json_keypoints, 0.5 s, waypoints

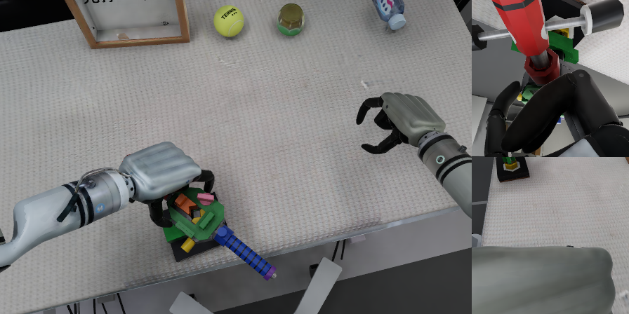R 375 -237 84, 9 70 -71, 99 -12 0, 41, tips -18 93 115, -33 127 135, -29 87 77, -41 86 60, -60 81 54. L 300 108 132, -58 -26 -77, 50 -86 -8, 73, tips 22 81 127, 42 141 142, 36 84 80, 49 85 63, 64 81 53. Camera 154 62 770, 31 -8 -95, -22 -98 0
{"right": {"points": [364.1, -320.3, 168.9, 344.3, -232.7, 83.6, 405.1, -240.4, 83.6], "thumb": [-18.3, 92.6, 115.4], "index": [-32.7, 127.2, 135.4], "middle": [-28.7, 87.0, 77.5], "ring": [-40.9, 86.0, 60.1], "little": [-59.9, 80.6, 54.3]}, "left": {"points": [370.3, 139.0, 223.8, 323.3, 67.5, 127.6, 277.1, 147.7, 135.4], "thumb": [22.3, 81.0, 126.5], "index": [42.4, 141.0, 141.5], "middle": [35.5, 84.2, 80.4], "ring": [48.6, 85.4, 63.4], "little": [64.1, 81.1, 53.1]}}

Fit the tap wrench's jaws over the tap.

{"right": {"points": [364.2, -320.3, 169.1, 341.0, -232.3, 83.8, 408.7, -240.9, 83.8], "thumb": [-18.1, 92.9, 115.0], "index": [-32.7, 126.6, 135.3]}, "left": {"points": [370.4, 138.2, 217.0, 312.3, 85.8, 122.9, 288.3, 127.5, 126.9], "thumb": [22.5, 80.3, 127.1], "index": [42.4, 140.8, 141.6], "little": [64.2, 81.1, 53.2]}}
